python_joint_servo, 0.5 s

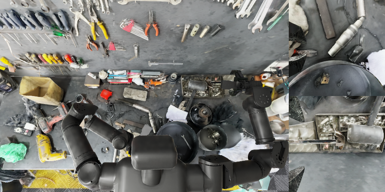R joints -24 -68 17 -91 20 7 65, 543 -509 216, 48 0 -88, 88 0 48, 95. L joints 100 146 47 -139 110 -6 66, 194 14 48, 27 -26 -93, -54 -84 8, 26. Camera 55 19 1273, 34 1 -94, 1 -100 -1
right.servo_j([-0.428, -1.195, 0.289, -1.588, 0.347, 0.119, 1.140])
right.gripper.move(0.095)
left.servo_j([1.740, 2.545, 0.822, -2.433, 1.922, -0.098, 1.160])
left.gripper.move(0.026)

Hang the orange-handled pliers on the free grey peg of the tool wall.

left.servo_j([1.762, 2.544, 0.819, -2.447, 1.896, -0.126, 1.180])
